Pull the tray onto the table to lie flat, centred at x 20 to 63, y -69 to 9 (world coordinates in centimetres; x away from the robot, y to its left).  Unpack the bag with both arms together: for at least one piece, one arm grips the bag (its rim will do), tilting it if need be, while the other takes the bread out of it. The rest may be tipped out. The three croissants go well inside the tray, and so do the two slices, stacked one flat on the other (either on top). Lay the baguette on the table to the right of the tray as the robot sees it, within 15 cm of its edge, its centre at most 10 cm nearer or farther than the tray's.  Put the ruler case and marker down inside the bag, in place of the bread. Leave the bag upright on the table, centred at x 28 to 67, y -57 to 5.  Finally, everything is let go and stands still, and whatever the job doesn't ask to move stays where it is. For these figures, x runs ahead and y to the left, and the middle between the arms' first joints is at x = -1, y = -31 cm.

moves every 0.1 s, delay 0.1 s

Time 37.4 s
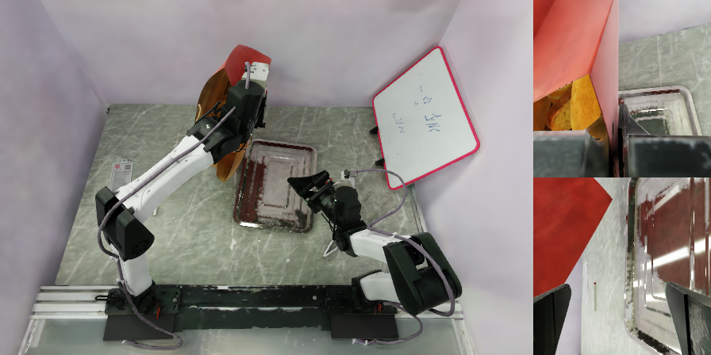C559 R525713372455524586546589498083 L496658404522529593597501477003

L537476512522501490498
L541481512521502491498
L542480511522502490498
L534474510521501489498
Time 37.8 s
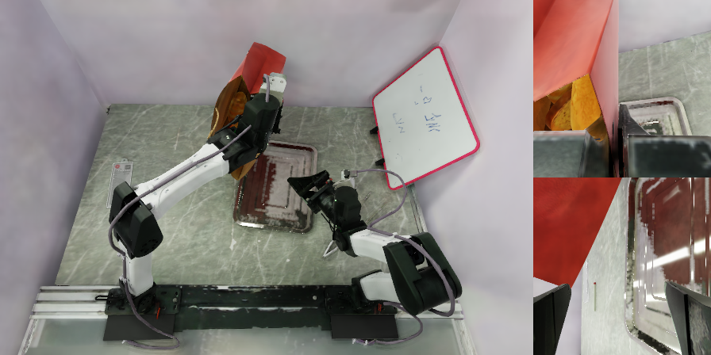C559 R525713372455524586546589498083 L508665406524519595597505475003

L537476508521501489498
L539477507522502489498
L532473507520501489498
L535478506521502489498
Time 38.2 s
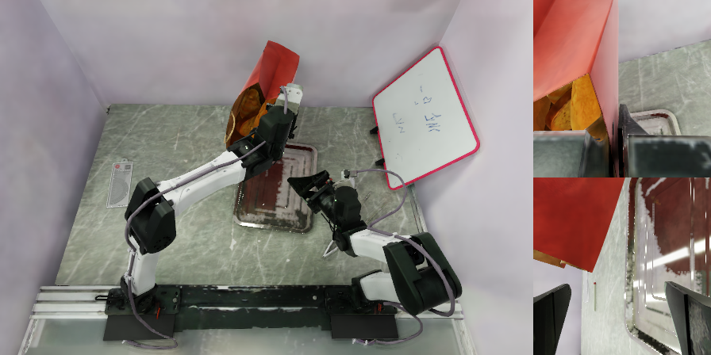C559 R525713372455524586546589498083 L518670407525511596596507474003

L536480505521503489498
L528474504519502488498
L521477501520502486498
L513476499520502484498
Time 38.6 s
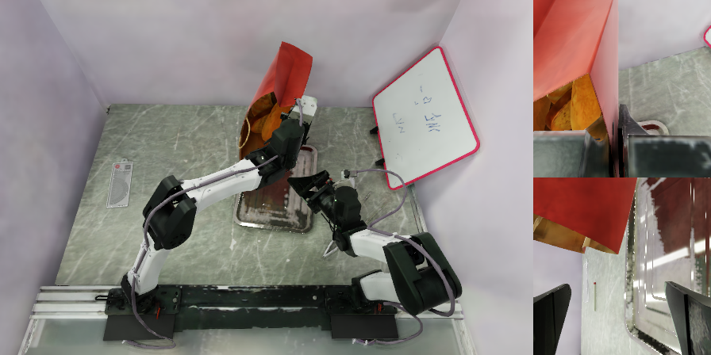C559 R525713372455524586546589498083 L525677408526503596596509473003

L504474499522502481498
L499475499522502479498
L499472499518502482498
L495472501515502481498
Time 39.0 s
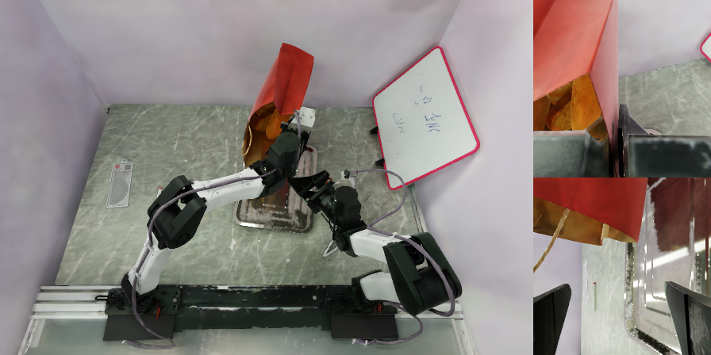C559 R525713372455525586546589498083 L525679408525492596597504475003

L493472503512503482498
L491474503511503481498
L494473502510503483498
L493474503509504484498
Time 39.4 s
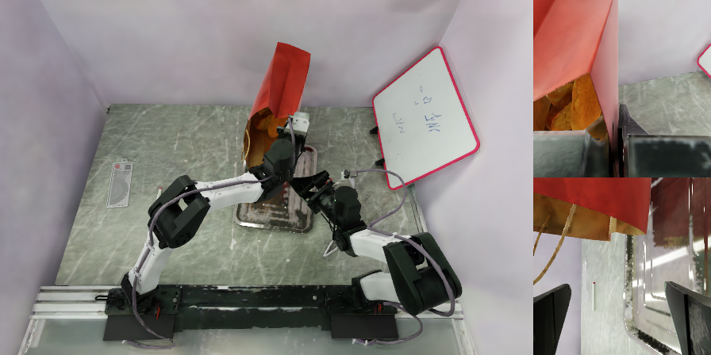C559 R525713372455525586546589498083 L523679408523486596597498476003

L493476503508504485498
L492477503508504484498
L492478503507505485498
L494479503507505486498
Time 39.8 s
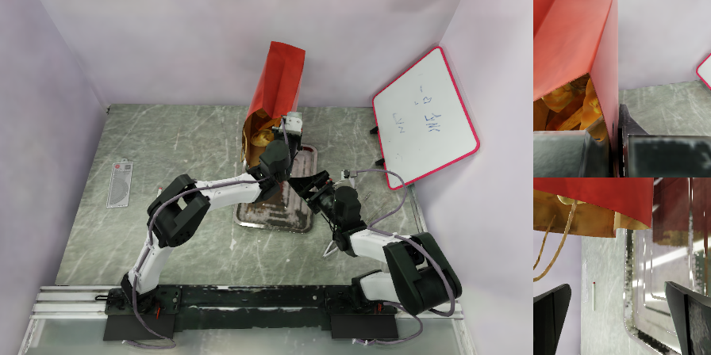C559 R525713372455525586546589498083 L520679410521483596597492477003

L497479501506505488498
L499479500506505490498
L501479499506506491498
L501480498506506492498
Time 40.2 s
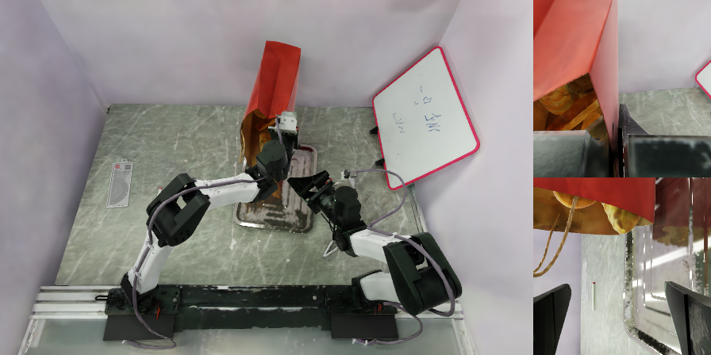C559 R525713372455525586546589498083 L519679410520482596597489478003

L502479498506506492498
L502480498506506492498
L502480498505505493498
L502480498505504494498
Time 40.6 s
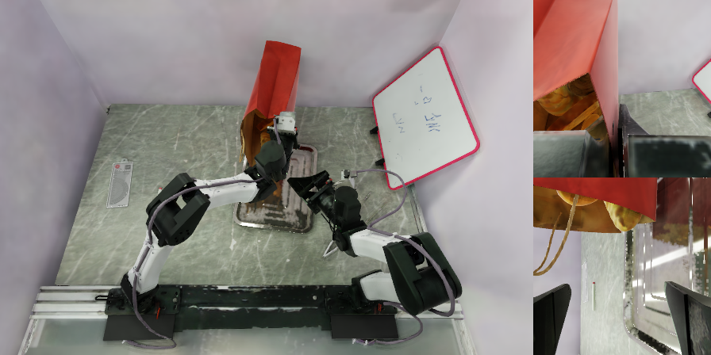C559 R525713372455525586546589498083 L519679411522481596596487475003

L502480497504503495498
L501481497504501496498
L499482498504500497498
L497482498504499497498
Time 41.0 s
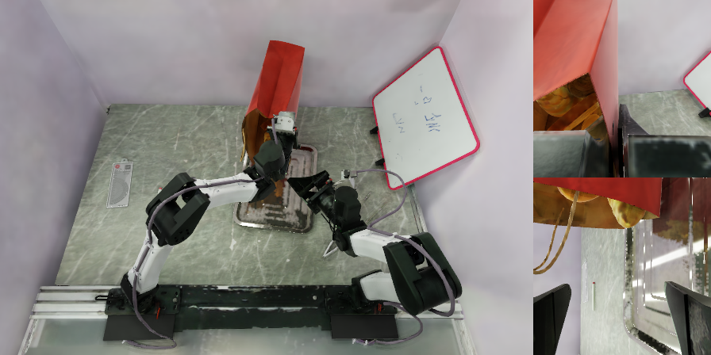C559 R525713372455525586546589498083 L520678410524480595595485472003

L497484498503499498498
L497486499503499498498
L498491499
L499496500
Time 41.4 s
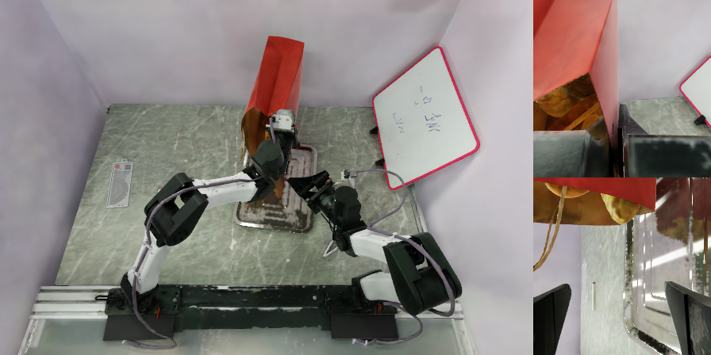C559 R525713372455525586546589498083 L520673410524475594594482472003

hold
L500504501
L500504501
L500504501
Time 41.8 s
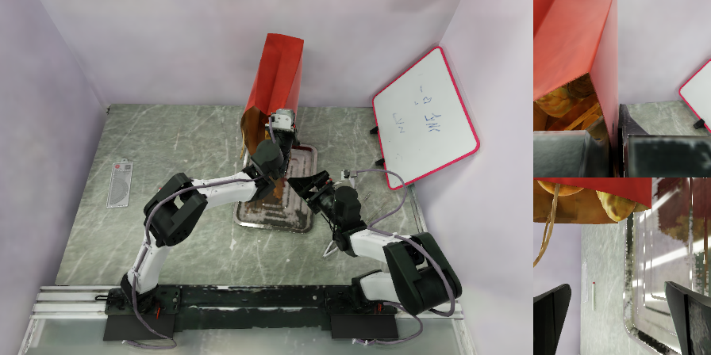C559 R525713372455525586546589498083 L519673410523475594594483472003

L500503501
L500503502
L500503501
L501503501
L501503501
L501503501
L501503501
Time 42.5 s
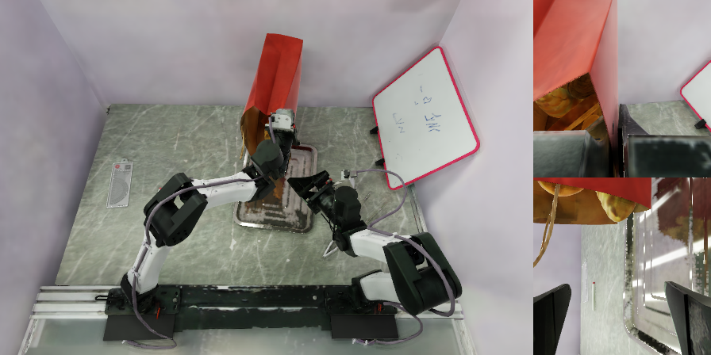C559 R525713372455525586546589498083 L519673410523475594595483473003

L501503501
R494502510500506505500 L501503501
R489505519500512510500 L501502501
R485506528499518514492 L502502501
R487497536502524518492 L502502501
R490483541506526520490 L501502501
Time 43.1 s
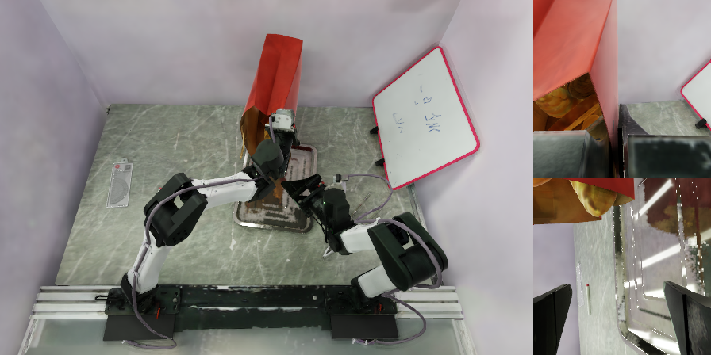C559 R518722376462529588541590487075 L519673410523476594595483473003

R494478540507526520500 L501502501
R499480534506524519500 L501503500
R504482525505519515500 L501503500
R504486520504516513500 L501503500
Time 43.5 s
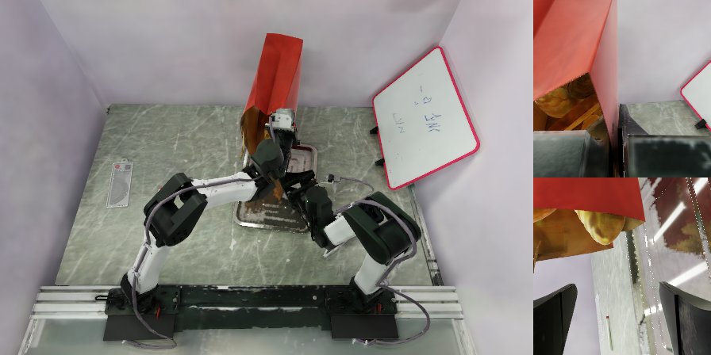C559 R515720384475522594527595485072 L519673410523476594595483473003

R504490517503513511500 L500503501
R501492516503512510500 L501503501
R500494515502511509500 L501503501
R501494514502511509500 L501503500
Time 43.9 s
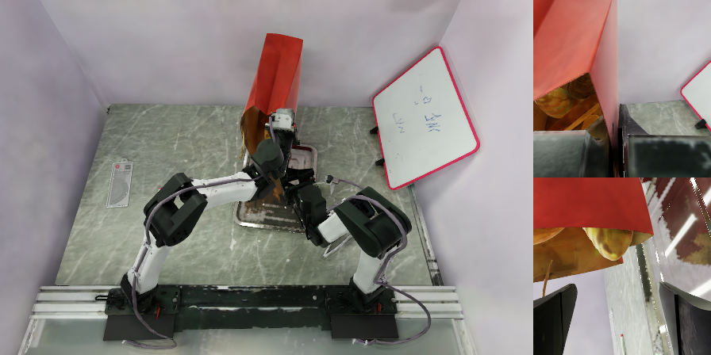C559 R514720387480521596521596484072 L519673410523476594595483473003

R501494514502511508500
R502495513502510508500
R503495510502508506500
R504495507501506505500
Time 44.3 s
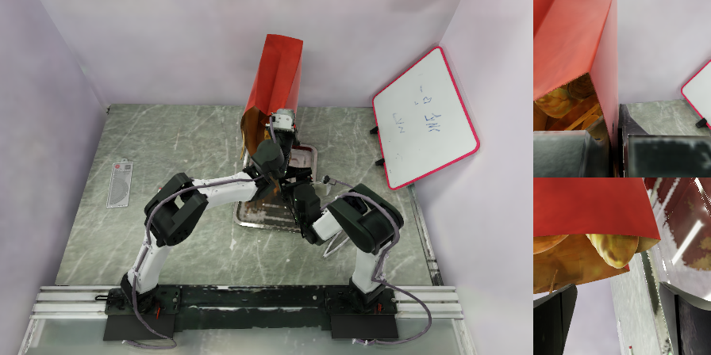C559 R513720390485519597516597483072 L519674410523476594595483473003

R505494506501505504500
R504494505502504504500
R503494505502504504500
R503495504501504503500
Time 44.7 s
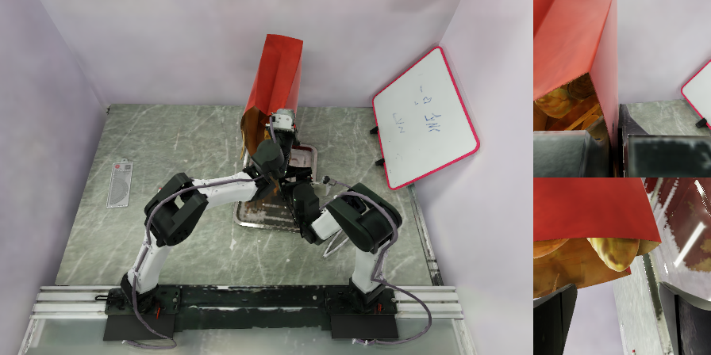C559 R513720390486519597515597483072 L519674410523476594595483473003

R503496504501503503500
R502497502
hold
hold
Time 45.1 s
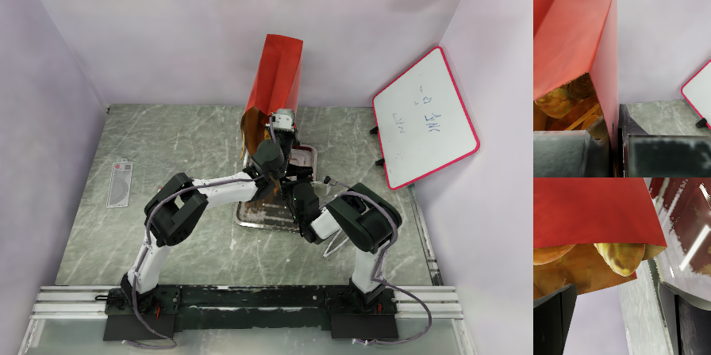C559 R514718391489518598512598484072 L519674410523476594595483473003

hold
hold
R500502509500500499486
R500504516500500499486
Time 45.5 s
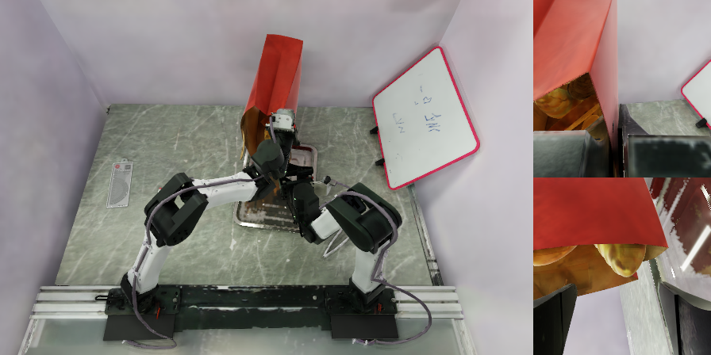C559 R514718391489517598511598484068 L519674410523476594595483473003

R499503517500500499490
R500503516
R500502514
R499503513
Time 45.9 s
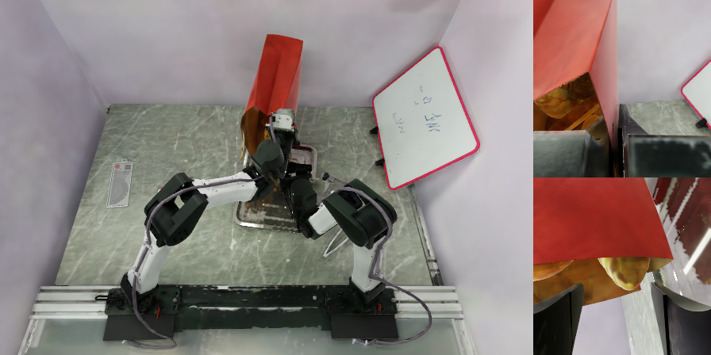C559 R514718396491516598510598485058 L519674410523476594595483473003

R499505510499497498500
R499507507498497498500
R499508507498497497500
R498506509498497497500
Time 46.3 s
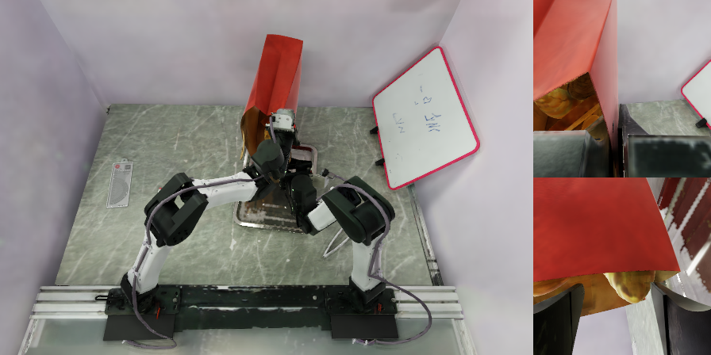C559 R514718399490516598509598485058 L519674410523476594595483473003

R498505510498497497500
R499505509498497497500
R499506506498497497500
R500508503498497497500
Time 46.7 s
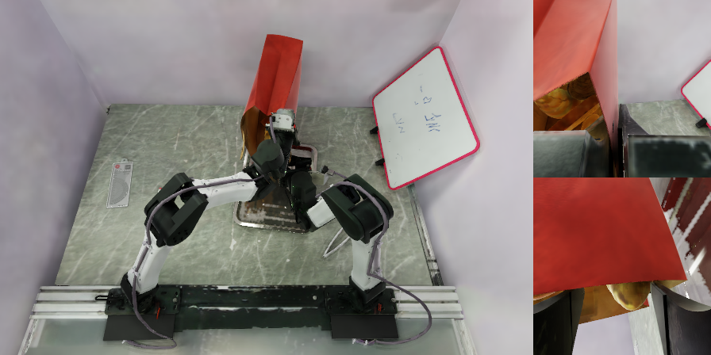C559 R513718402490515598509599486058 L519674410523476594595483473003

R500508501498498497500
R500507501498498497500
R500505501498498497500
R501505501498498497500
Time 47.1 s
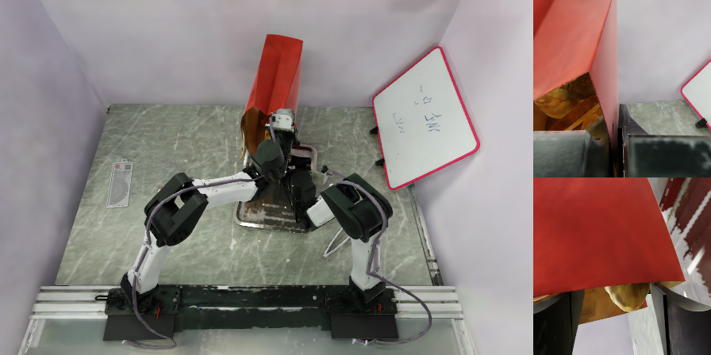C559 R513719402489515598509599485058 L519674410523476594595483473003

R501505501498498497500
R501504501498499497500
R501503500
R501502500
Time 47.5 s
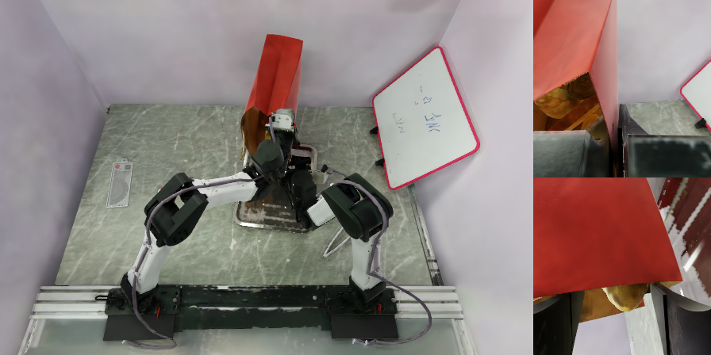C559 R513720402488517598511598484058 L519674410523476594595483473003

hold
R502499500
R502497500
R501497501
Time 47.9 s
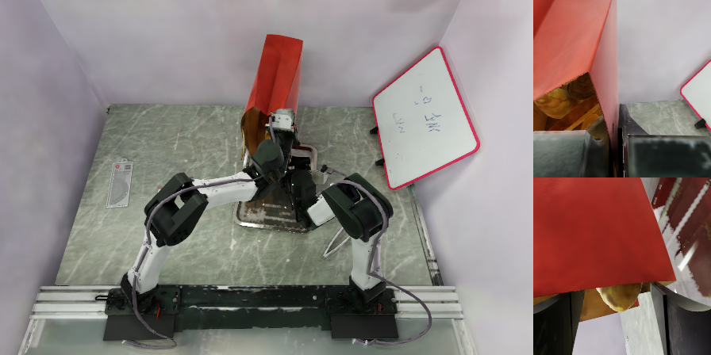C559 R513721402488519597513598483058 L519674410523476594595483473003

R501497501
R501497501
R501497501
R501498499504501498495
R501499498506501495495
R502499496508501492494
R502501494510502490500
R502504492510502489495 L500503500
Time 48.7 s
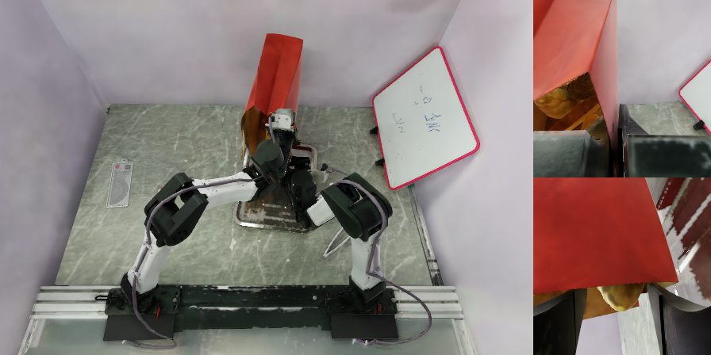C559 R513719402488514598518598488052 L520673410523475594594482472003

R502505491510502488500 L500503500
R504505494507502491500 L500503501
R504504498505502494500 L499503501
R505504500503502497500 L499503501
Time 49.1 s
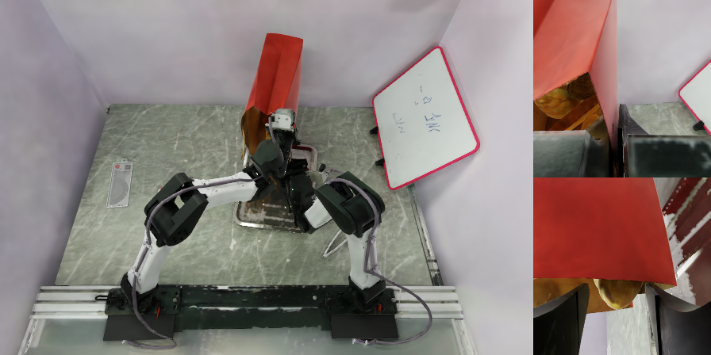C559 R512720402489508599527596495048 L520673410523475594594482472003

R505503500502502498500 L500503500
R505503500 L500503500
R505503500 L500503500
R505503500 L499503501
